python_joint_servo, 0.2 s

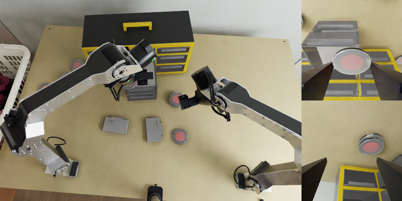R joints 43 89 61 -36 7 17, 289 -125 86, 41 17 -90, -39 92 0, 88. L joints -45 98 97 -75 -18 -53, 281 122 196, 38 5 -92, -14 99 0, 61. Camera -45 22 794, 40 3 -92, 7 -100 0
right.servo_j([0.743, 1.555, 1.071, -0.629, 0.129, 0.296])
right.gripper.move(0.088)
left.servo_j([-0.789, 1.712, 1.689, -1.310, -0.322, -0.934])
left.gripper.move(0.061)

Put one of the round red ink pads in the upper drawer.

right.servo_j([0.781, 1.622, 1.109, -0.595, 0.153, 0.330])
left.servo_j([-0.752, 1.855, 1.840, -1.319, -0.309, -0.901])
left.gripper.move(0.053)
